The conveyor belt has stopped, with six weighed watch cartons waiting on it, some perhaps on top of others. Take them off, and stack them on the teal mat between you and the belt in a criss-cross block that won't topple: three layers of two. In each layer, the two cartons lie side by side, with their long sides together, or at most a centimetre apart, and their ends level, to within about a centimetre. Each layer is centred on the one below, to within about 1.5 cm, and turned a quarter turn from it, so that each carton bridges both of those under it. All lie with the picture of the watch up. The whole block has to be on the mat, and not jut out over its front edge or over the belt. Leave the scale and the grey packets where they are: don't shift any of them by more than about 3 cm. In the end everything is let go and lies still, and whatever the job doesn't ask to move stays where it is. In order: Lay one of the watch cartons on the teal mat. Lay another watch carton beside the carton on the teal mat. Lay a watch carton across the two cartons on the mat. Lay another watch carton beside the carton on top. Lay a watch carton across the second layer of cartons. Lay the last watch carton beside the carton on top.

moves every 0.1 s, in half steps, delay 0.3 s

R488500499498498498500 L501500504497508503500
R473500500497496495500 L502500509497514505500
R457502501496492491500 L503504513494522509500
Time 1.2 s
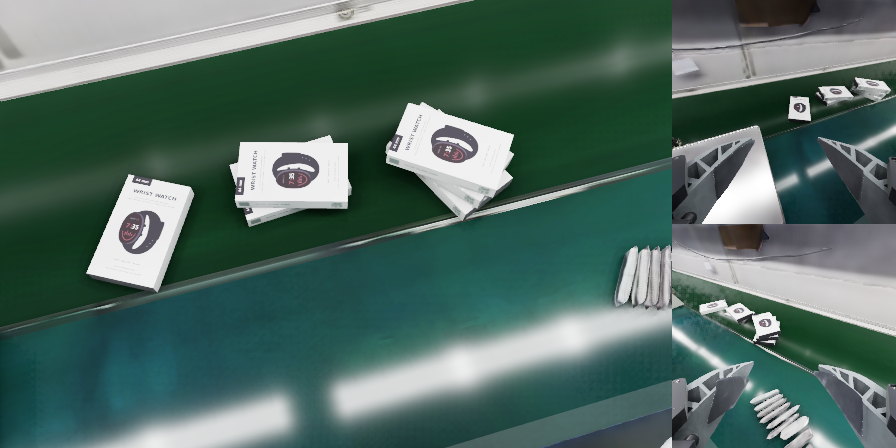C566 R618636325441557558571501571080e625619219 L401638266512557581599496488079e442632161

R445502501494488489500e509476498 L505506517492528510500e443452500
R425506498493486486500e512472502 L505506524489536514500e427440507
R415508498491484484500 L505510526486542517500
R400508497491482484500 L506512530486548519500
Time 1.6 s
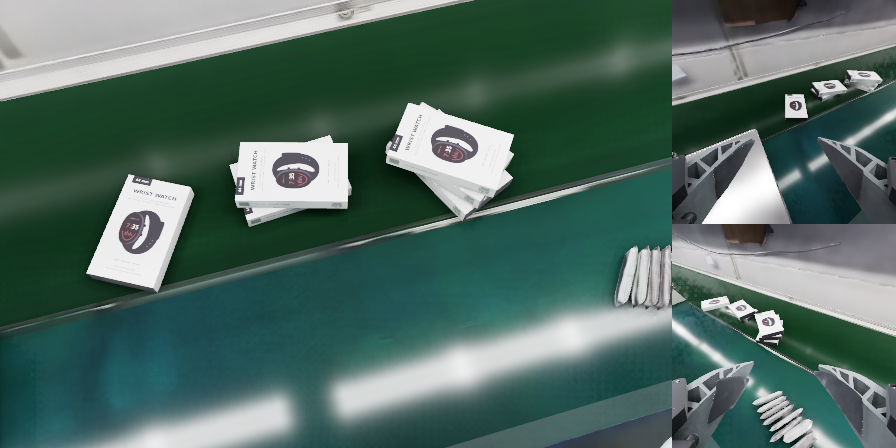C566 R610636325442561554567500574080e626617219 L402638268521561577596502473079e434627162

R392510500491480484500 L505512534486548519500
R382514498492480482500 L507514536486548519500
R378516499490480481500 L507516536486550519500
R372520497490480481500 L506520538486550519500
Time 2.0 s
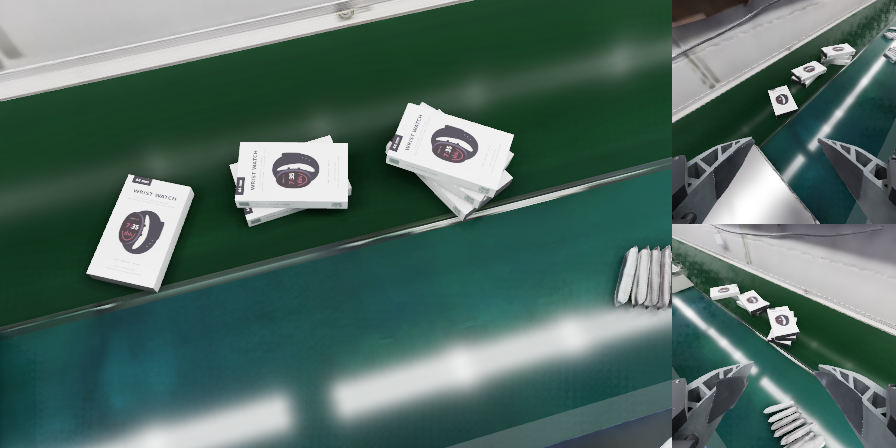C566 R592638325444570543559497581080e629613224 L404639275534571562581511442079e418616169

R369520499492480482500e516480597 L506524540486548519500
R366522496493480484500e511472611 L508528540486546517500
R365522498493480486500 L508530540486544517500
R370528495493480484500 L506532540488540516500
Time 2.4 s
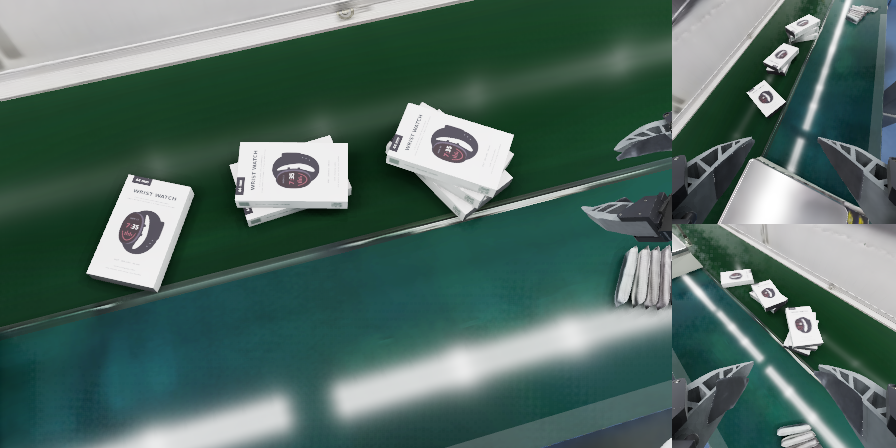C566 R567642326450580532549497587080e632607238 L406642283542581541553514416079e404604183

R374532498493482484500 L506534540489536514500
R377538494493484484500 L506536540489532514500
R380540497493486484500 L508538540489532514500
R380544497493486484500 L508540540491530512500
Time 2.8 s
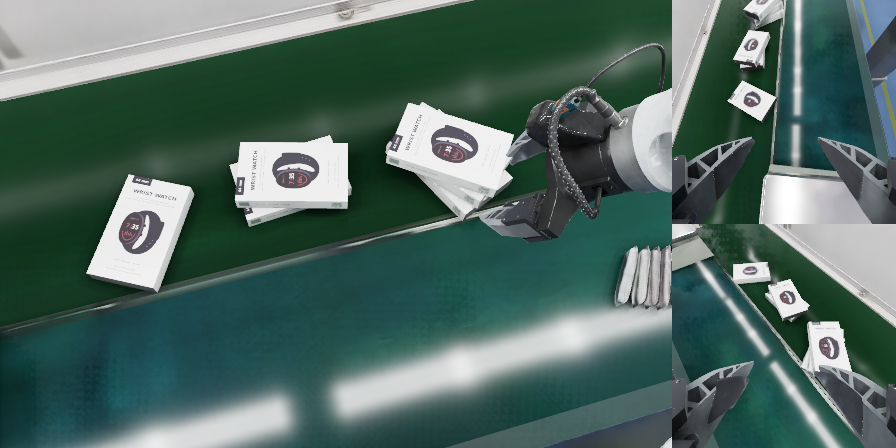C566 R540647326453586522539498592080e629594264 L407648291541589521524512404079e397594200

R380546499495488487500 L506542540492526510500
R378548499496488489500 L504546540492522510500
R376550496496488491500e354456592 L506548540492520509500
R376552496495490493500e349470574 L506550538494518509500
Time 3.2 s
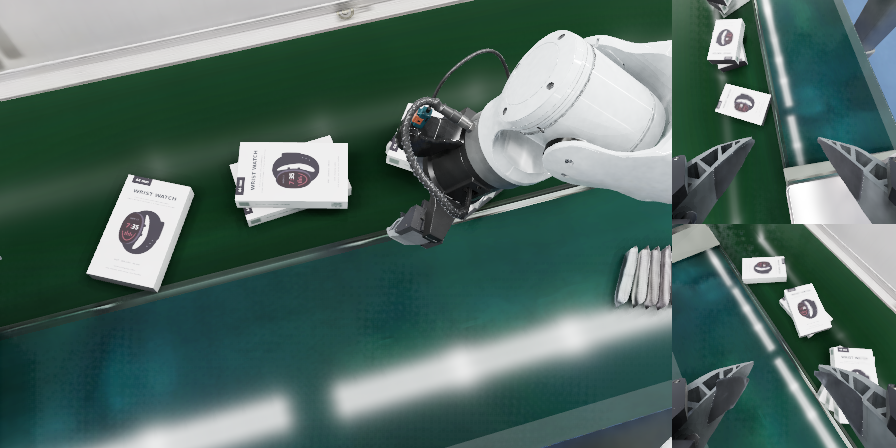C566 R515654326460590515532498595080e612576290 L409655300536593508501508400079e395587217

R383554502498492491500 L506550540494516507500
R381556501497494493500 L506552538495514505500e523482576
R378554499499496496500 L506556540495512505500e527482577
R378556497498496498500e356520515 L496556536496510507500
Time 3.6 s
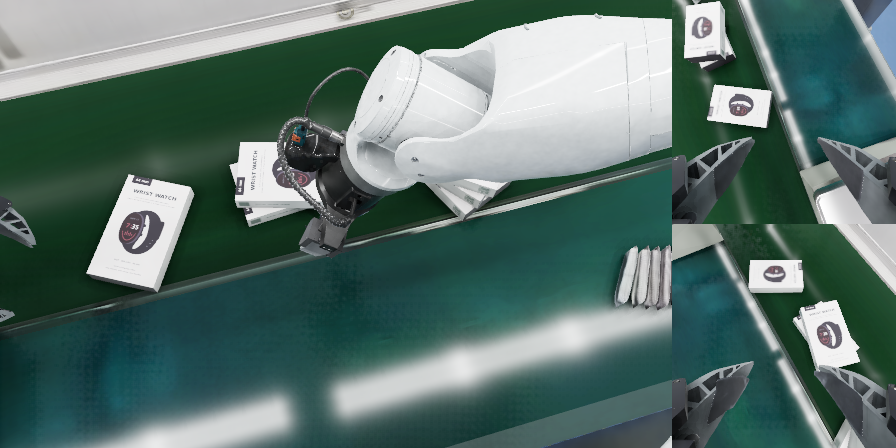C566 R491664327464593510526499597080e583570307 L410664308531595499487504401079e397584232

R378558497498496498500e354522502 L502556537497508505500
R393558502 L504556531497504503500
R402554498 L506552532e531508558
R419546495498498500500e403530477 L503544525498502500500e530504551
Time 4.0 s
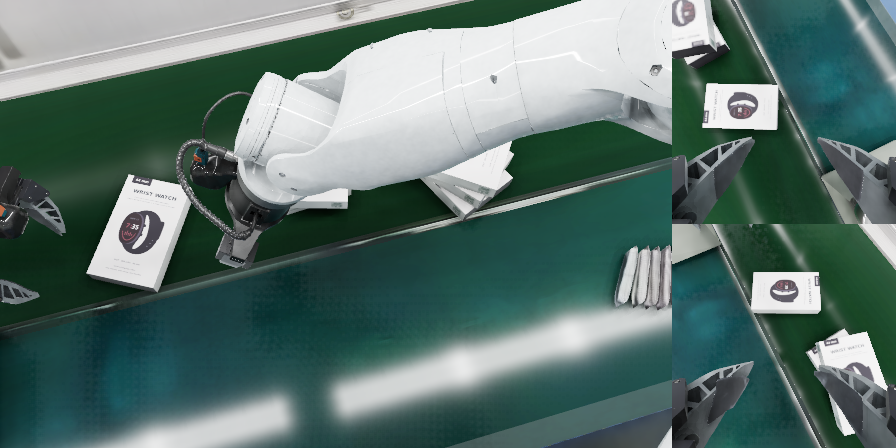C566 R466675327466594509523500597080e557575311 L412675317528596495479501402079e402583246

R431538496e412518471 L496538518
R454528507 L497528514
R467522503 L502522511
R484514499 L500510508
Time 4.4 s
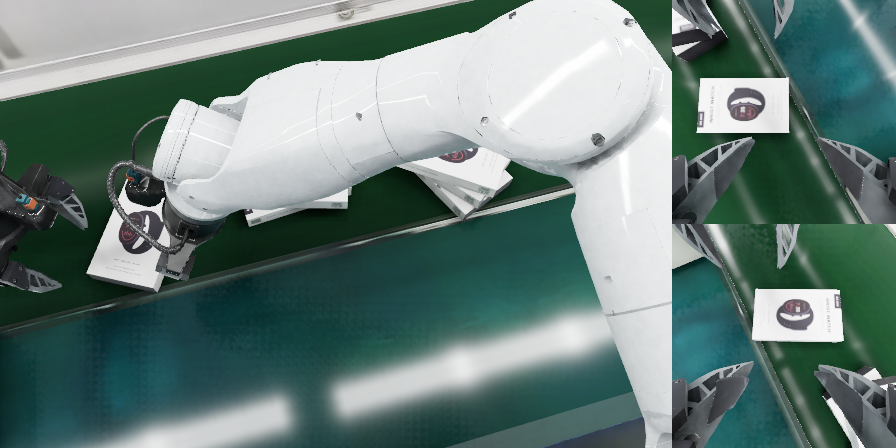C566 R449684326466594507522500597080e538581309 L413684322528596494477500403079e407586256

R497506497e484496490 L501504504e508492510
Re489490494 Le507488508
L496500499
hold
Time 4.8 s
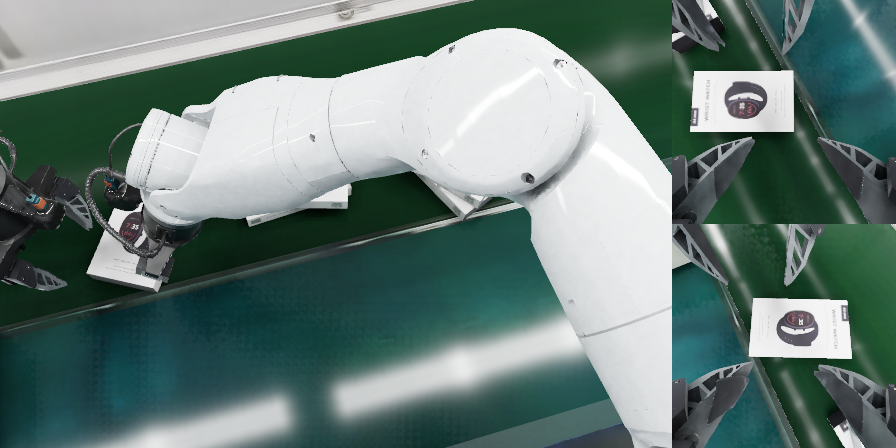C566 R445687326466594507523501597080e531583306 L414687324528596494478500403079e409587259

hold
hold
hold
hold
